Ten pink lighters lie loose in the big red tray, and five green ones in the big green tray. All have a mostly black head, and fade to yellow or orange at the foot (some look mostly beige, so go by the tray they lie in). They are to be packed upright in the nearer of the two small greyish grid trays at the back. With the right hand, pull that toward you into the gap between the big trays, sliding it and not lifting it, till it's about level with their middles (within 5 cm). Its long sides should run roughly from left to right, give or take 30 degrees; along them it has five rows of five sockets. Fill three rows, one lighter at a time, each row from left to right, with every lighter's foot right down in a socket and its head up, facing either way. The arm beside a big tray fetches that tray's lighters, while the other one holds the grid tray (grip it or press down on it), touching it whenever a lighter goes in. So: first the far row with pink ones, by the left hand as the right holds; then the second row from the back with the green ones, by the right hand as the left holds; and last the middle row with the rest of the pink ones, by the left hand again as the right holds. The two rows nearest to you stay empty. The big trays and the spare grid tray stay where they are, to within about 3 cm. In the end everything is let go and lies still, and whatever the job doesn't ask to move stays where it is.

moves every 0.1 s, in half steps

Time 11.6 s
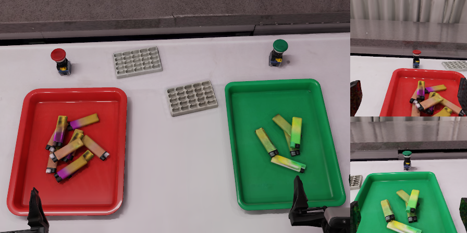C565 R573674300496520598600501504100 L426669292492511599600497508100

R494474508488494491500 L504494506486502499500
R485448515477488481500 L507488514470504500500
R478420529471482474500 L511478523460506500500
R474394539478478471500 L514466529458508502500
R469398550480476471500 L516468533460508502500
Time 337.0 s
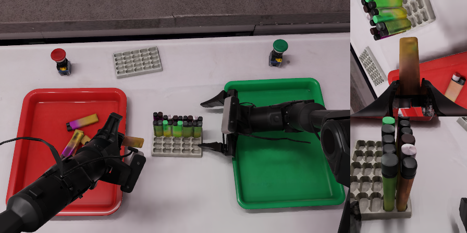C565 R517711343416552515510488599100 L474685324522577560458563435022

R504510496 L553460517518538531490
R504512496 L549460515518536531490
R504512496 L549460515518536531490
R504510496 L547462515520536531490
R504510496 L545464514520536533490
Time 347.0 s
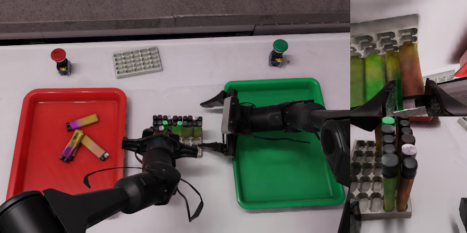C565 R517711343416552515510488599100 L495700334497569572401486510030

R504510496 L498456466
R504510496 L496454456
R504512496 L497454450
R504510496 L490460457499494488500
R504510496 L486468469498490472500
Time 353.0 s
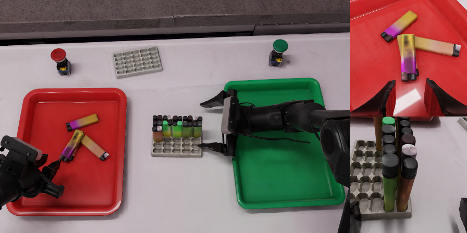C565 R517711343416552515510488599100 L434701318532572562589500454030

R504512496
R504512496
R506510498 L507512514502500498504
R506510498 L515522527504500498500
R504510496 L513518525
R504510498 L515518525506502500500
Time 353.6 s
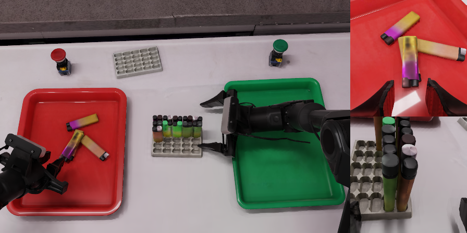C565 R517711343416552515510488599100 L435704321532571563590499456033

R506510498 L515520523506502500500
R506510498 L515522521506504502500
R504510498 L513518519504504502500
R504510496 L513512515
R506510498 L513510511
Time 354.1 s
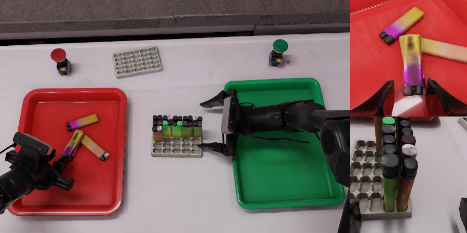C565 R517711343416552515510488599100 L436709324530571563590500457033

R506510498 L514510509502506500500
R504510496 L514510509500506500500
R504510498 L513508511500506500500
R506512498 L514502509502506500500
R506510496 L510498505504506500500
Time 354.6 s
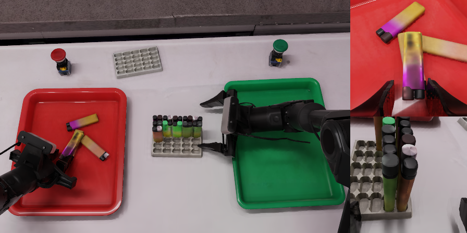C565 R517711343416552515510488599100 L437712325531572562590499456033

R504510496 L510494503504506500500
R504510498 L510494501504506500500
R506512498 L508494500
R506510496 L508494500
R504510496 L508494500
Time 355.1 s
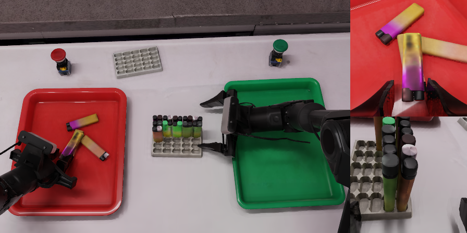C565 R517711343416552515510488599100 L437712325531572562590500456033

R504512496 L508496500
R506510498 L506498500
R506510498 L504498498
R504510496
R506510498
R506510498
R504510498
R504512496 L500500500500500500493
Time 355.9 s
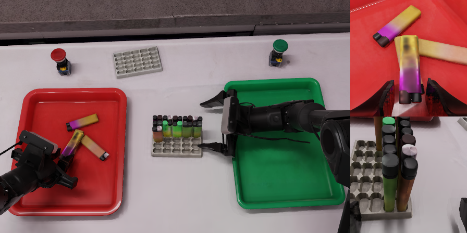C565 R517711343416552515510488599100 L438712326532571562589500454032

R506510498 L500500500500500500493
R506510498 L500500500500500500486
R506512498 L500500500500500500486
R506510498 L500500500500500500487
R504510498 L500500500500500500487
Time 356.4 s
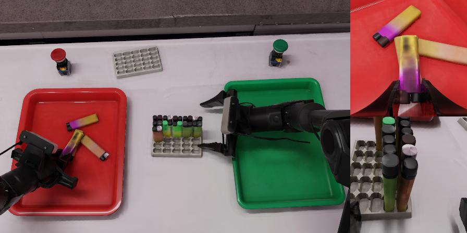C565 R517711343416552515510488599100 L438712326532571562589500454022

R504512496 L500500500500500500493
R506510496 L500500500500500500493
R506510498 L500492500500500500493
R506510498 L500484500
R504510496 L500476500
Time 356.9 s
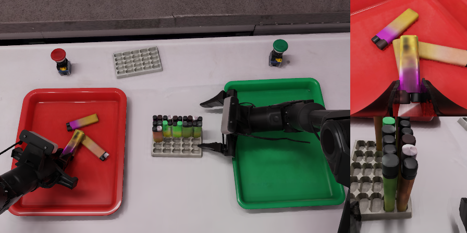C565 R517711343416552515510488599100 L439710325533571563588500453022

R504510496 L496476500
R506510498 L498470502503504512490
R506510498 L500464504511512525490
R506510498 L502464506514518535490
R506510498 L502470506516522539490
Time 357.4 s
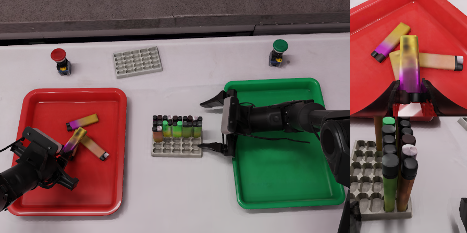C565 R517711343416552515510488599100 L441704325532570564584509447022

R504510498 L504476506516524541490
R506510498 L506476508516526541490
R506510496 L508476508514524541490
R506510498 L509474511514524539490
R506510498 L512474509514524539490
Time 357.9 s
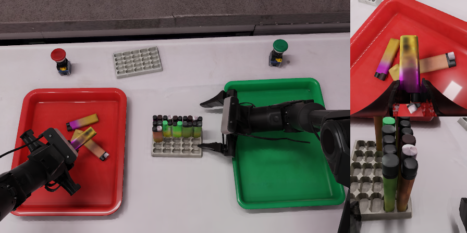C565 R517711343416552515510488599100 L445698325528571565562539431022

R506510498 L514472509516524539490
R506510498 L516472509516524539490
R504510498 L517472511514524539490
R506510498 L519474511514524539490
R506510498 L521474511514524539490
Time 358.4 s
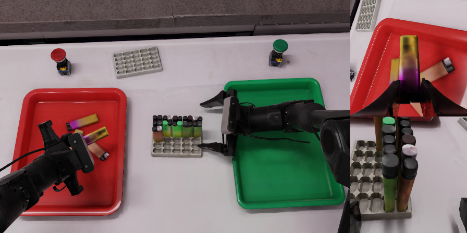C565 R517711343416552515510488599100 L452693326527570567532559426022

R506510498 L524474509514526539490
R506510498 L524474509514524537490
R506512498 L526474509514524537490
R506510498 L528474509514526539490
R506510498 L530474510514524539490
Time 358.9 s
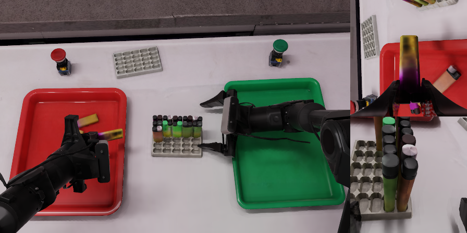C565 R517711343416552515510488599100 L460689326527569567502569428022

R506510498 L530474510514524539490
R506510498 L532474510514524541490
R506510498 L532476510516526543490
R506512498 L532478510516526543490
R506510498 L531480512514524545490
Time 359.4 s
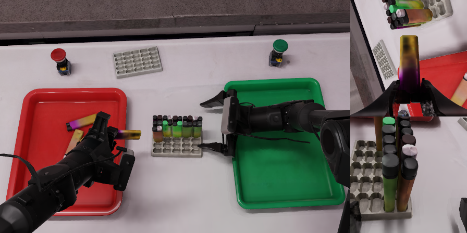C565 R517711343416552515510488599100 L471683327528568568467573441022

R506510496 L531484512514524545490
R506512496 L531488512512522547490
R506512498 L530490510512520545490
R506510498 L529490512512520547490
R506510498 L529492512512520547490
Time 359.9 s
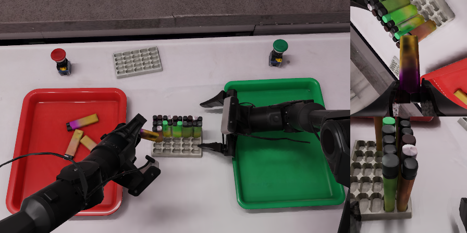C565 R517711343416552515510488599100 L483680327526568568436565459022

R506512498 L529492512511520549490
R506510498 L527492511511518549490
R506510498 L527492513513518549490
R506510498 L523494513513516551490
R506510498 L521494513513516551490
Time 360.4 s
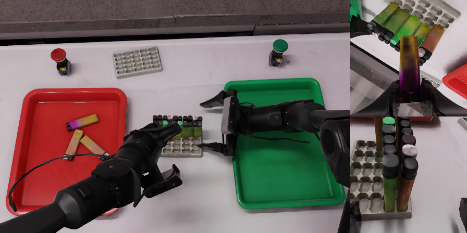C565 R517711343416552515510488599100 L493680327521570568414547478022

R506510498 L519494515511516553490
R506510498 L515494515511514555490
R506512496 L511496517511512555490
R506510498 L505496516511510557490
R506510498 L491492516510504541490
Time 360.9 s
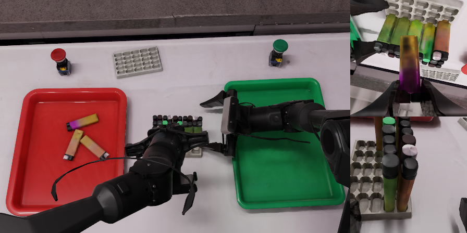C565 R517711343416552515510488599100 L502681328512572568402520496022

R506512498 L487492515508504540490
R506510498 L485492515508502542490
R506510498 L485490515508500540490
R506510498 L479492515508498536490
R506510498 L475492519506496532490
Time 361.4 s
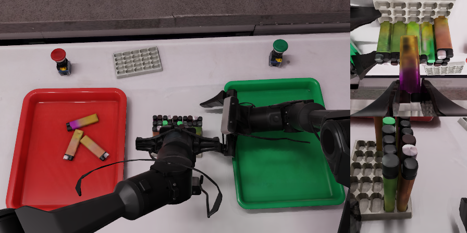C565 R517711343416552515510488599100 L505683329505573568400503504022

R506512498 L475492521506496532490
R506512498 L475492521506496532490
R506510498 L473490517507494526490
R506510498 L469484514507492520490
R506510498 L467480512509490517490
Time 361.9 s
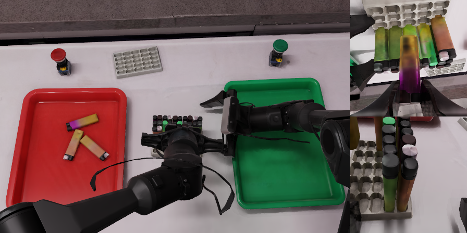C565 R517711343416552515510488599100 L507686330500574567401492508022

R506510498 L467476510509490515490
R506512498 L467476510509488513490
R506510498 L467474512509488513490
R506510498 L471476510507490510490
R506510498 L475482509506492508490
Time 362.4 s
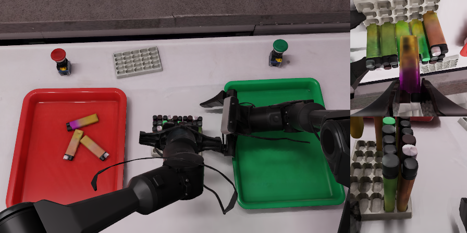C565 R517711343416552515510488599100 L504685331495572569401488505022

R506510498 L482488505504494506490
R506510498 L488490503
R506510498 L494492502
R506510498 L498494500
R506510498
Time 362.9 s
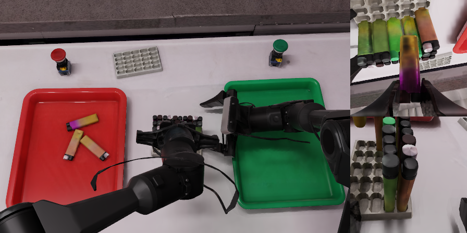C565 R517711343416552515510488599100 L503684332492571570401485503022

R506510498
R506510498
R506510498
R506510498 L498518504
R506510498 L498536508
R506510498 L498550508
R506510498 L500560506
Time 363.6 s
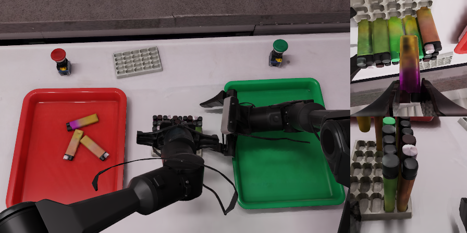C565 R517711343416552515509488599100 L503686332492570571401486502022

R506510498 L498556504
R506510498 L496550504
R506510498 L496544504
R506510498 L494542506
R506510498 L494536504
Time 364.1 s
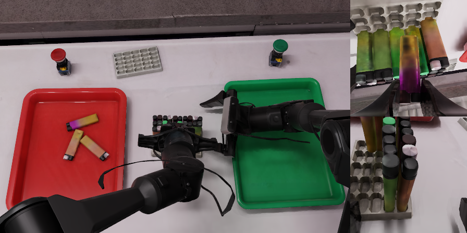C565 R517711343416552515509488599100 L503691333493570571401487503022

R506510498 L492532506
R506510498 L488532507
R506510498 L486532507
R506510498 L488530505
R506510498 L490526501
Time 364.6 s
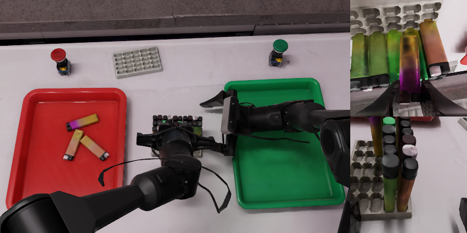C565 R517711343416552515509488599100 L502693335493570571401487503022

R506510498 L492524500
R506510498 L492522498
R506510498 L492522498
R506510498 L492522498
R506512498 L494518498
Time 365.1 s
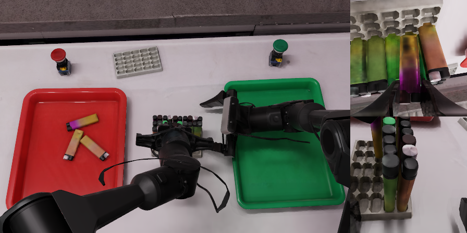C565 R517711343416552515509488599100 L501695335492571570401486503022

R506510498 L496510498
R506510498 L498504500
R506512498
R506510498
R506510498
R506510498
R506512498
R506510498 L498506498
R506510498 L496510496
R506510498 L496512496
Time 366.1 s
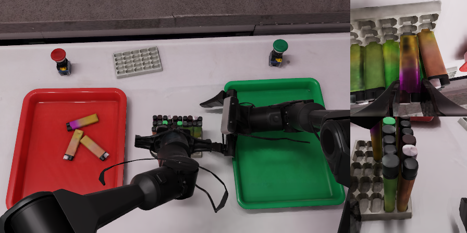C565 R517711343416552515509488599100 L501697335492571570401486503022

R506512498 L498510498
R506510498 L502508500
R506510498 L506510498
R506510498 L510508499
R506510498 L512508497
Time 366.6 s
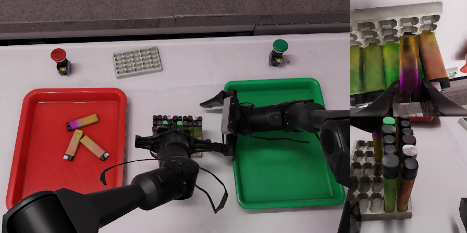C565 R517711343416552515509488599100 L501698335492571570401486503022

R506510498 L510506499
R506510498 L510502497
R506512498 L508500496
R506510498 L506498496
R506510498 L504500498
R506512498 L500504498
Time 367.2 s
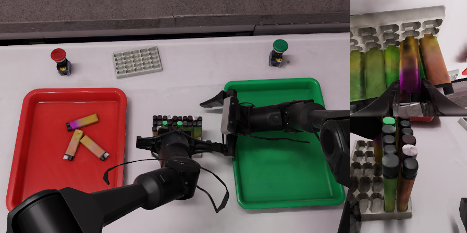C565 R517711343416552515509488599100 L501699335491571570401485503022

R506510498 L500506498
R506510498 L498506498
R506510498 L498504498
R506510498 L498504498
R506512498 L498504498
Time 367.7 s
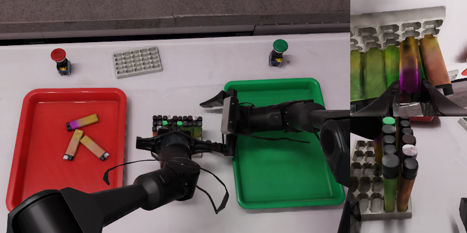C565 R517711343416552515509488599100 L501699335492571570401486503022

R506510498 L498504498
R506510498 L500504498
R506510498 L500504498
R506510498 L498504498
R506510498 L498504498
R506510498
R506512498
R506512498
R506510498
R506510498
R506510498
R506510498
R506510498 L500502498500500500514
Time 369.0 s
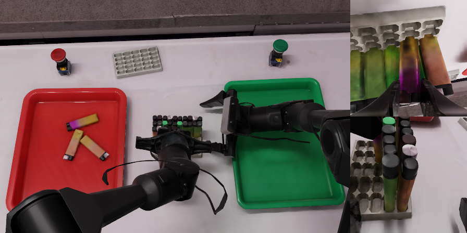C565 R517711343416552515509488599100 L501700335492571570401486504023

R506510498 L500502498500500500508
R506510498 L500500500500500500505
R506510498 L504492504
R506510498 L504488504
R506510498 L504490504
R506510498 L502480496
R506510498 L499470486
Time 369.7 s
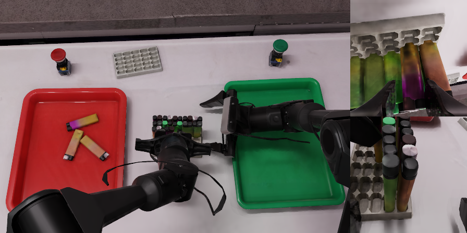C565 R517711343416552515509488599100 L501701334492572569401486504030

R506510498 L499460476
R506512498 L500454468
R506510498 L498452458
R506510498 L497452452
R506512498 L484452455498490492500
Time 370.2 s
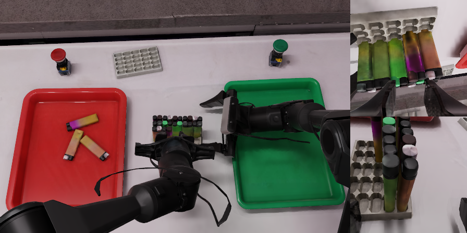C565 R517711343416552515509488599100 L502692328493571570401488503030

R506510498 L472454460497480480500
R506510498 L449468473493470476500
R506510498 L435482480491462474500
R506510498 L421500486489458477500
R506512498 L410510491489454479500
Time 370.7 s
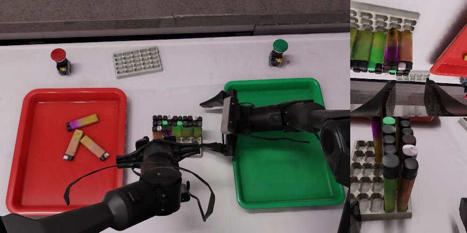C565 R517711343416552515509488599100 L491686324490575565402504481030

R506510498 L408520493489454483500
R506510498 L408528493487452485500
R506512498 L412538491487452487500
R506510498 L418542492487452489500
R506510498 L444532491490466493500
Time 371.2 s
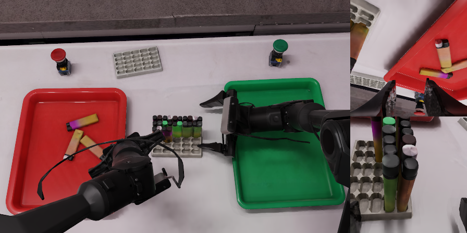C565 R517711343416552515509488599100 L474690323479581555414511450030

R506510498 L452534491490470493500
R506512498 L456536492490472495500
R506510498 L456538494488470495500
R506510498 L470532492490480497500
R506510498 L478536493490482499500
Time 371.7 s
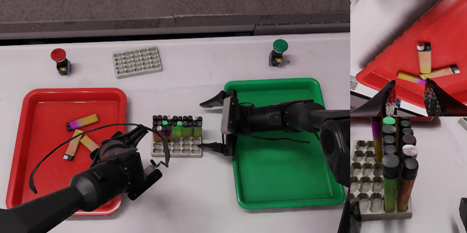C565 R517711343416552515509488599100 L467693323473584548425513436030

R506510498 L482536493492484502500
R506512498 L482538495492484502500
R506512498 L482534495492486502500
R506510498 L484532495492486502500
R506510498 L484530495492486500500
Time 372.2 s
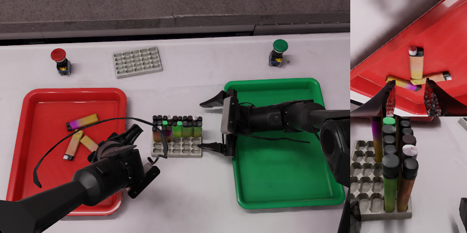C565 R517711343416552515509488599100 L465697323470585543431511429030

R506512498 L486530497492486500500
R506512498 L490526497492490500500
R506510498 L494520498494494502500
R506510498 L498516496
R506512498 L498514496
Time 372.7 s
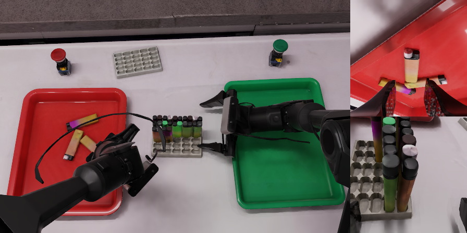C565 R517711343416552515509488599100 L463699323468586540434510426030

R506512498 L498512496
R506510498 L498512496
R506510498 L498510496
R506510498 L498506498
R506510498
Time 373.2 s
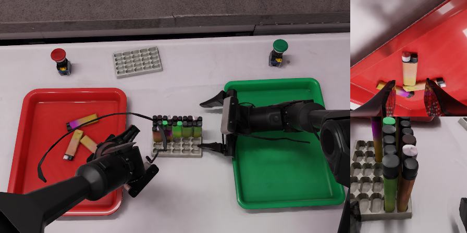C565 R517711343416552515509488599100 L463701322467586538434508425030

R506510498
R506510498
R506510498
R506510498
R506512498
R506510498 L493516510500500496504
R506510498 L485532517500500494500
R506510498 L489528515502500494500
R506512498 L493532514502504494500
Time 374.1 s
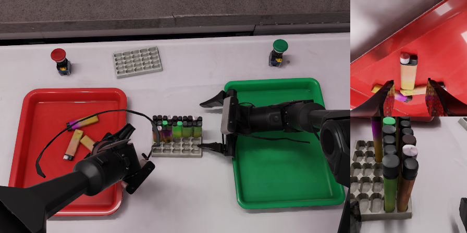C565 R517711343416552515509488599100 L461704324468587537437510423033

R506510498 L495532514502506494500
R506510498 L495536514500506494500
R506510498 L497526510500506494500
R506510498 L500522506500506496500
R506512498 L500520504498504498500
